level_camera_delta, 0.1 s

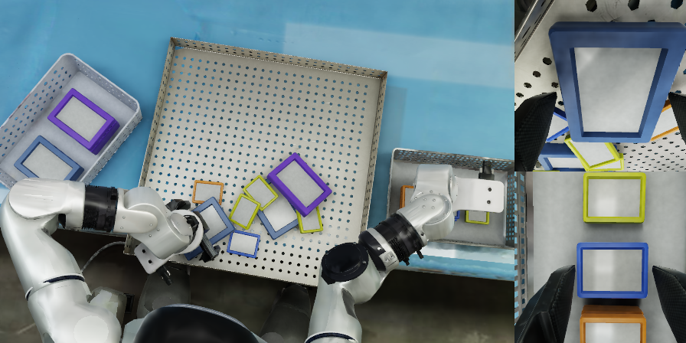R 329 931 128, 42 91 -1, -9 3 -100, 57. L -102 946 83, 18 97 14, -55 -1 83, 82. Camera 966, 0 98 19, 100 0 0

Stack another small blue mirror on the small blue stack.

R502501499500501500481 L500500500500500500501
